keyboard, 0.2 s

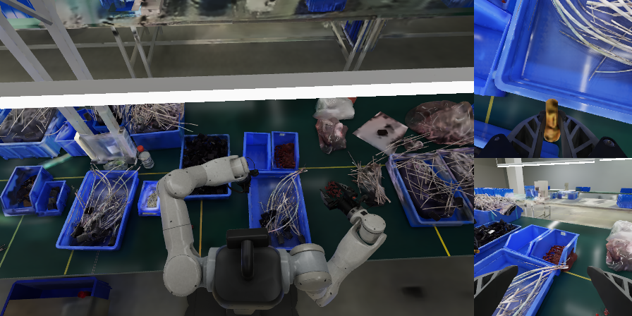R 415 1046 534, -41 28 87, 90 -1 43, 82. L 41 1188 632, 22 96 16, 23 11 -97, 12. Camera 1321, -1 83 56, 100 1 0

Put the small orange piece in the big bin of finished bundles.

L> d21 f1 w8 e1 x12
